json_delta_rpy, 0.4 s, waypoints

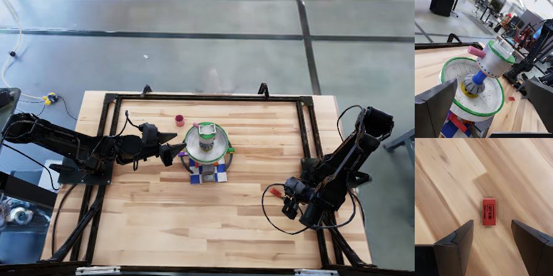R -95 -304 49, 27 41 -87, 83 -56 -1, 42. L 44 105 234, 42 -87 -24, -69 -49 53, 79. Camera -314 6 1024, 42 0 -91, 1 -100 1

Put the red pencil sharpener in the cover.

{"right": {"position": {"x": 10.9, "y": 18.3, "z": -34.2}, "rotation": {"roll": 0.5, "pitch": -0.1, "yaw": -0.6}}, "left": {"position": {"x": -0.1, "y": 0.1, "z": -0.2}, "grip": 1.00}}
